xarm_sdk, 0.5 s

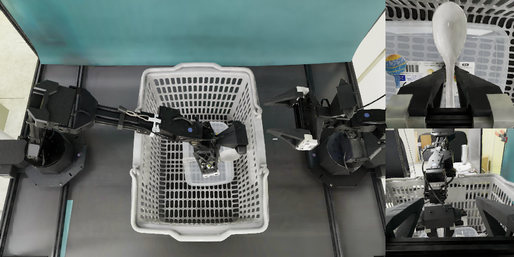R 4 -185 333, 2 99 11, 100 -2 -3, 65. L -26 -52 103, 2 -26 -97, -99 -11 1, 11. Camera -313 3 992, 40 1 -92, 0 -100 -1
right.set_servo_cartesian([3.9, -185.4, 333.2, -14.4, -83.5, -76.8])
right.set_gripper_position(843)
left.set_servo_cartesian([-26.5, -52.3, 103.3, 179.7, -14.9, -83.4])
left.set_gripper_position(144)

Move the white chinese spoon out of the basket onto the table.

right.set_servo_cartesian([3.9, -185.4, 333.3, -14.4, -83.5, -76.8])
left.set_servo_cartesian([-21.1, -19.3, 236.4, 180.9, -20.0, -101.2])
left.set_gripper_position(0)
